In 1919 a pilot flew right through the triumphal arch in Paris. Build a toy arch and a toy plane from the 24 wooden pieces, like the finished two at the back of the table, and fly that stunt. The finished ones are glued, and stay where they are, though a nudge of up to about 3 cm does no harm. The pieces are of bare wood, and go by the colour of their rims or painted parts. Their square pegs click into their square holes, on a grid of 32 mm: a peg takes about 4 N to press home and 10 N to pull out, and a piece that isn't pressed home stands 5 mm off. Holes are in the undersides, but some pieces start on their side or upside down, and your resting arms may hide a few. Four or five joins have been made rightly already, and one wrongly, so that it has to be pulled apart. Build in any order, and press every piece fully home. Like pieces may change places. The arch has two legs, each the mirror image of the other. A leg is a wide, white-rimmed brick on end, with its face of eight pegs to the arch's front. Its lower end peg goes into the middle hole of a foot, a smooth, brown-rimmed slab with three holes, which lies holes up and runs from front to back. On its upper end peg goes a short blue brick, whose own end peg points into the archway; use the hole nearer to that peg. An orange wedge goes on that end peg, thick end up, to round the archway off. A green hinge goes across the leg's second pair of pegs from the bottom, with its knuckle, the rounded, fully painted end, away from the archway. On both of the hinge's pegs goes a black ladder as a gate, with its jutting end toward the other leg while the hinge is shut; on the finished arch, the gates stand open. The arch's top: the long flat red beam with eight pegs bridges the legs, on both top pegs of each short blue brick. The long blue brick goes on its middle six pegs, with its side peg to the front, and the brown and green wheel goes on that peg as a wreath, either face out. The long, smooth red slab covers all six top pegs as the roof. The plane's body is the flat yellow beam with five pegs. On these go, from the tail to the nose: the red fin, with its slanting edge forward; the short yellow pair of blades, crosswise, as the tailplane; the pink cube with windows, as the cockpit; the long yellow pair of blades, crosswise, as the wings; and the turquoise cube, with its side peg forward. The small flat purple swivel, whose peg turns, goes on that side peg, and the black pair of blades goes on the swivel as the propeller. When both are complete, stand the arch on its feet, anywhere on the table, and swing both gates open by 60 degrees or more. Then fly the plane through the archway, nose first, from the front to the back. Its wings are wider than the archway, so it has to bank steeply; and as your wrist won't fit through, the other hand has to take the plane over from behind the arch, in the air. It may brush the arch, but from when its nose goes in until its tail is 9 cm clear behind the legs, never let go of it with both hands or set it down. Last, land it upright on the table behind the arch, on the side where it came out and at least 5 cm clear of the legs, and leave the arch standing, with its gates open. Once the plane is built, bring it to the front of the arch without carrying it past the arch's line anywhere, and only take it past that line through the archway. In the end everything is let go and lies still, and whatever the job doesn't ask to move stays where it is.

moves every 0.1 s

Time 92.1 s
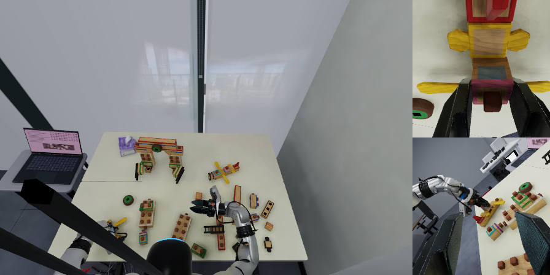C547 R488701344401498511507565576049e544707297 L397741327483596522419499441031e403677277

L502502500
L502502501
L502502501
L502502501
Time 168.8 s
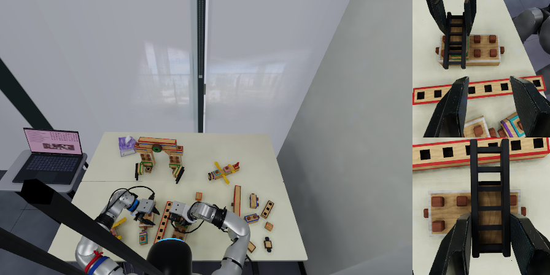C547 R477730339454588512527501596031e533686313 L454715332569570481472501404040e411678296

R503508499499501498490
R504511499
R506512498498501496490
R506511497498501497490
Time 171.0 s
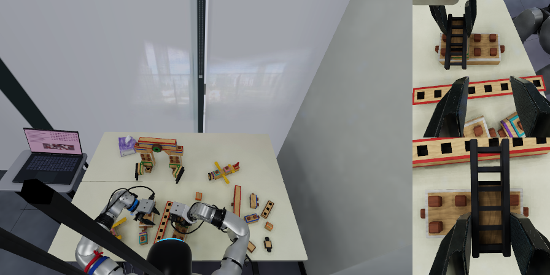C547 R477731339455588512527501596031e533687313 L454715332569570481472501404040e411678296

hold
hold
hold
R500502501 L509498501500496496539
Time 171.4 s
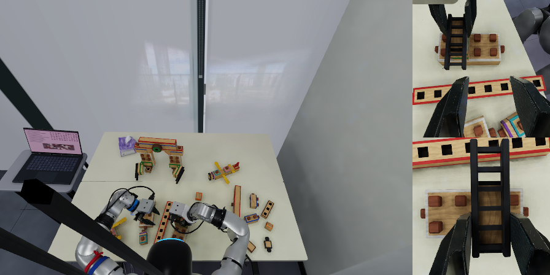C547 R477731339455588512527500596031e533687313 L454715332569570481473501404046e411678296

R500503500 L518496503500492492539
R500503500500500501514 L523498504499487488527
R501503500500500500510 L522501507500483487508
R503496499500500500509 L517503509500481488500
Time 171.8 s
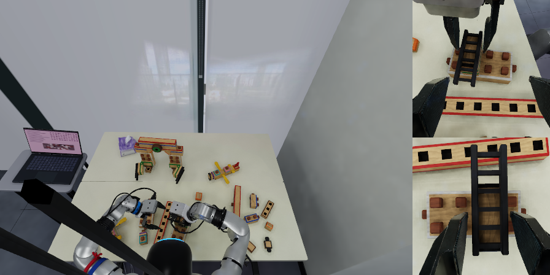C547 R477730339453587513527500596040e533686313 L461716334578562493489503401079e409679294

R506490498 L514503511501480489500
R508480497 L510502512502480490500
R507476494 L507501512502480490500
R508471495499502504500 L503500513501480491500
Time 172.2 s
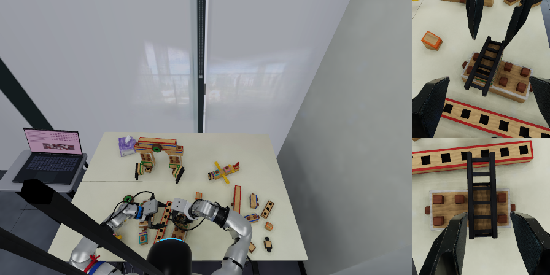C547 R479722340453587515528499596040e535683312 L464718338584553514513504401079e407681291

R507469496499505509500 L501500513501479492500
R508472502500509513500 L497500514501479493500
R508478505501511515500 L495501513501479494500
R513484509502514515500 L492501513501478495500
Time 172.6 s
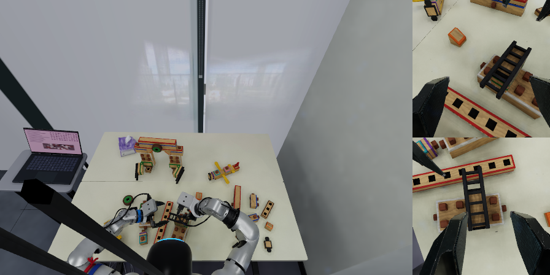C547 R482713342442579523539502592040e541682309 L462720343581547536539503408079e406681288

R515485511504515516500 L490501512501478496500
R520487513504516514500 L488502511500478496500
R524488514505517513500 L486503511499479496500
R529491513505518511500 L484504510499478497500
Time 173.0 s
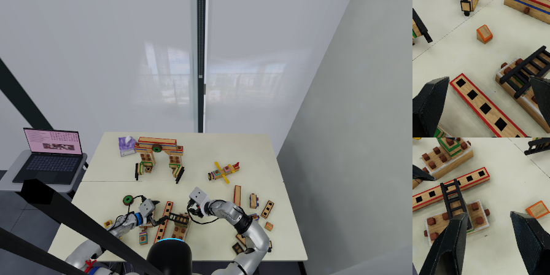C547 R489709346437568537555505583040e548685303 L458721347572544553559502419079e404681285

R532493512505519510500 L482504509499478498500
R535495511504519508500 L481505507499478499500
R537496510504519507500 L480505506499479499500
R525498506503513504500 L486504503499486499500
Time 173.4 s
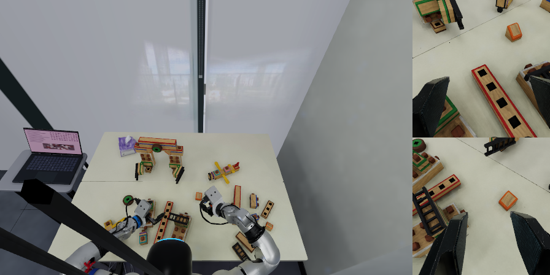C547 R504707351444559558575507566040e556686293 L451722350555544571579501439079e404681283

R526499504503513503500 L486504502499486500500
R531501504503515503500 L483504502499484500500
R530503503501514502500 L485504500498486500500
R528500502503513502500 L484504500498486500500
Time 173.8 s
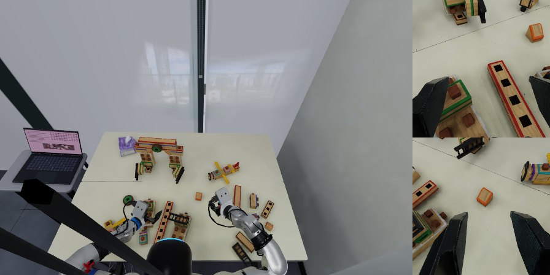C547 R514707353452555568585507553040e559685285 L446724351542545579588500453079e403681281

R533502500502515502500 L483505499498485501500
R532504499502514501500 L485505499498486501500
R531500499503514500500e505503481 L485505498498486501500
R534501497503515499500e504506480 L483506497498485501500
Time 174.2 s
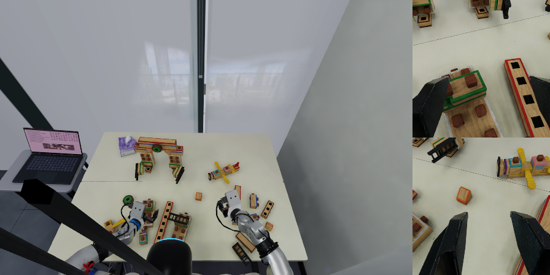C547 R524708352463553576592508540040e561684279 L441725352529547583594501467079e403680281

R533502496502514499500 L485506496498487501500
R534501495502514498500 L485505496498486501500
R535500495503514497500 L486505496498485502500
R535504493502514497500 L488505495498486501500
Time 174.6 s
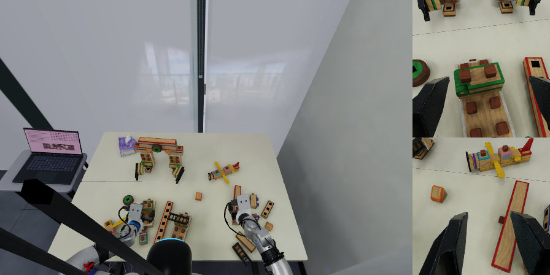C547 R538710350479553582598507520040e562686272 L435726351511549587599502486079e403681281

R522501496502508497500 L494504496498492501500
R517503496501507497500 L497505498498494500500
R517507494500507497500e499511492 L500506499498494500500
R518511492499507497500e499513491 L501506499499494499500e501511503
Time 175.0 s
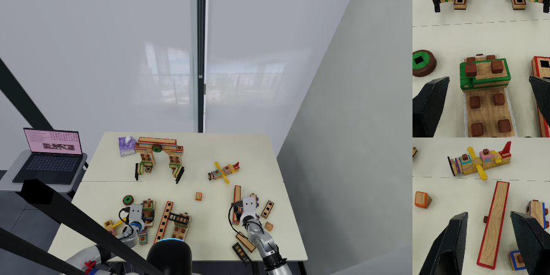C547 R544709349488550586599506511040e562688268 L434728350503551586600502495079e403682282

R516510493498506497500 L499505499500494499500e500510502
R514510493497504496500 L500500501501496500500
R512510493497504497500 L501496503502497500500
R511511493498504497500 L501499501501497500500
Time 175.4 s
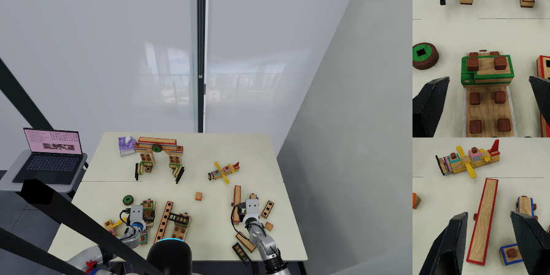C547 R547710348493550586600504506040e562690267 L433730350499552586600501500079e404685283

R510510494498504498500 L501501500
R510510494498503498500 L501502500500497500500
R508508495498503498500
R506508495498502498500
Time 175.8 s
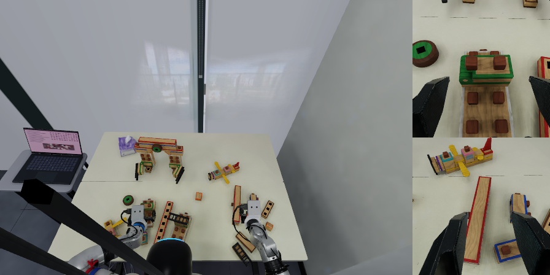C547 R550711347497549587600503502040e562691265 L434730351496552585600501504079e404686284

R504507496497501498500
R503508496497500498500
R502508496497500498500
R502508496497500498500
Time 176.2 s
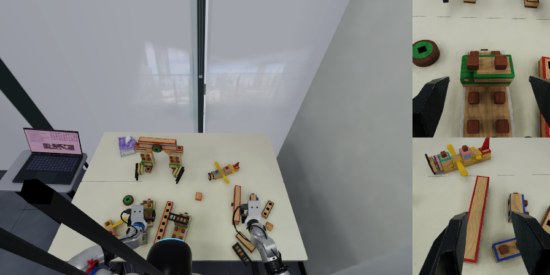C547 R551712347498550587600502502040e562691265 L434730351496552585600501504079e404686284

R501507497
R500505498
R500503498
hold
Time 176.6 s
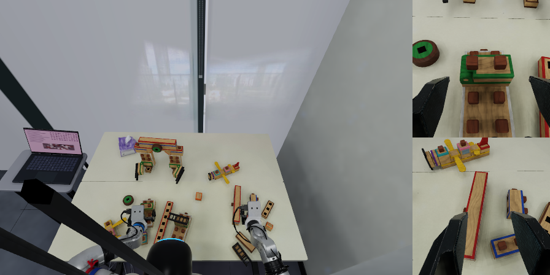C547 R551713346498552586600501501040e562691265 L434730350496552586600501504079e404686284

hold
R500498501
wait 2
L498509505
L497516509501499500500
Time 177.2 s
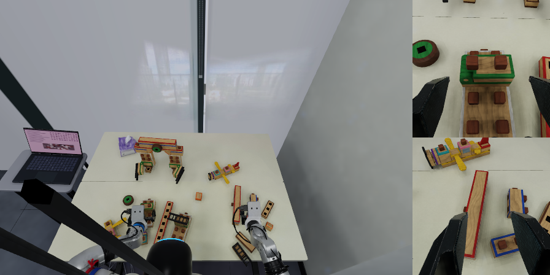C547 R551713346498552585600501502040e562691265 L434732351496551586600501504079e404687284

L497518510
L497516509
L498513508
L499511507
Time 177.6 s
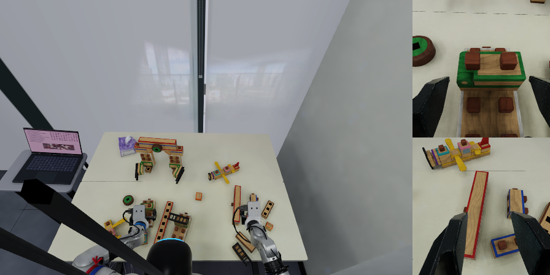C547 R551713346498552586600501502040e562691265 L433737354495551586600501505079e406691287

L499510505
L499507503
L499507503
L500507504
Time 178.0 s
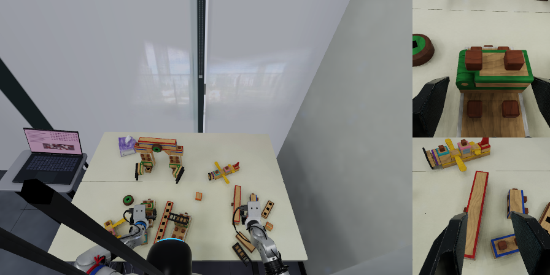C547 R551713346498552586600501502040e562691265 L432739356495551586600501505079e406693288

L501509504
L500507503
L500504502500500500460
L500502501500500500460
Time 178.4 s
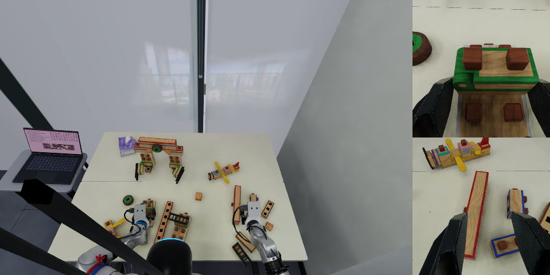C547 R551713346498552586600501502040e562691265 L432741356495551586600501506067e407694288

L501501500500500500460
L500501500500500500460
L500501500500500500460
L501501500499500500460
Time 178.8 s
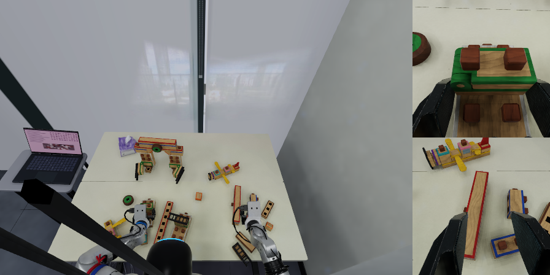C547 R551713346498552586600501502040e562691265 L433741357495550586600501505063e407694289

hold
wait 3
L500495500
L500490500
L501480499
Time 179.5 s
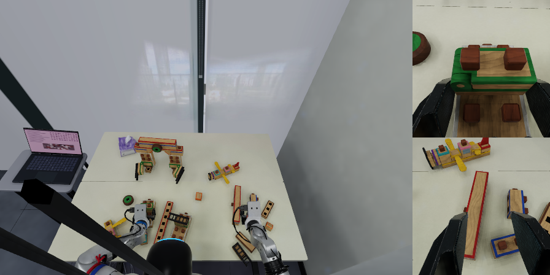C547 R551713346498552586600501502040e562691265 L433740356495553585600501505063e407692289

L501472500
L507459501503502499490
L515454500503504498490
L528451497503507498490
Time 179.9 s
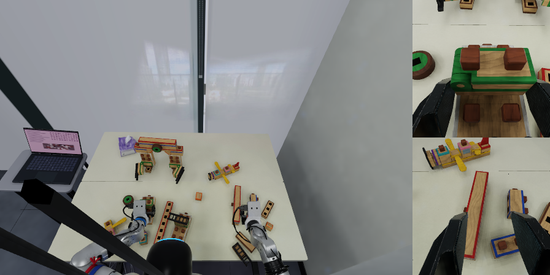C547 R551713346498552586600501502040e562691265 L435730356497552586600501503063e405687287

L538452494502509499490
L544453493505513502490
L545454493509514504490
L544463494510514504490e508503515
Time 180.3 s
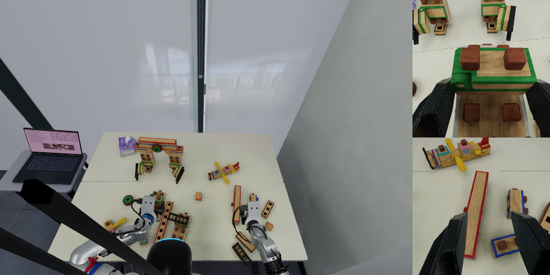C547 R551713346498552586600501502040e562691265 L451713354510547588599504486063e407682291

L541470495509512504490e510506517
L536473496509511503490
L535476496509510502490
L537482495507510501490
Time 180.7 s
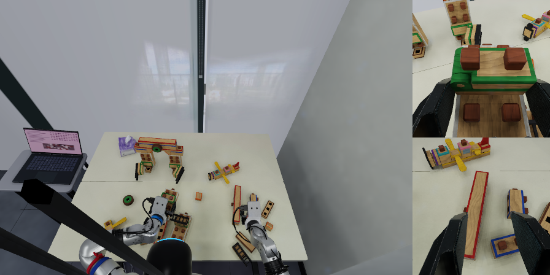C547 R551713346498552586600501502040e562691265 L463707352520541589596509474063e411684297

L538485495506510501490
L537491494504509501490
L537497493501508500490
L537501493500508499490
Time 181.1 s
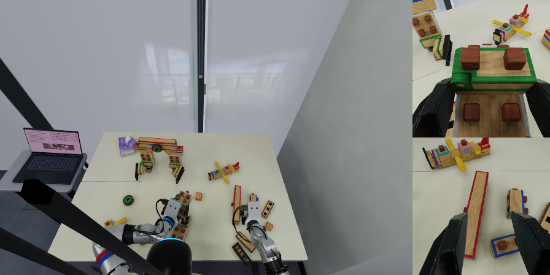C547 R551713346498552586600501502040e562691265 L480705348534539585591510459063e419686305

L534506494498506499490
L533511493496505499490
L532513493496505499490e526516512
L530516493495504499490e526519509
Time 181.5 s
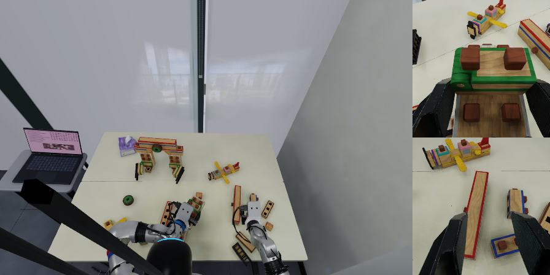C547 R551713346498552586600501502040e562691265 L493711344541546579587507450063e429690310

L529518494495503499490
L528517496496502499490
L526521497497502498490
L524525497
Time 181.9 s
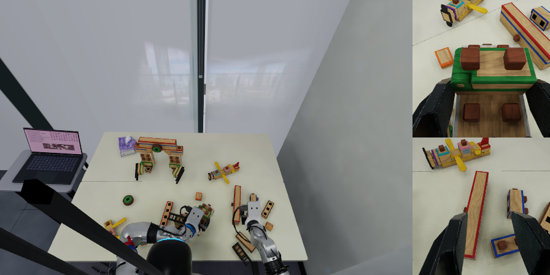C547 R551713346498552586600501502040e562691265 L503720341545551573584503446063e437697312

L522523498500500498490
L516514501
L511512502501500498490e508516494
L507512502e505517493
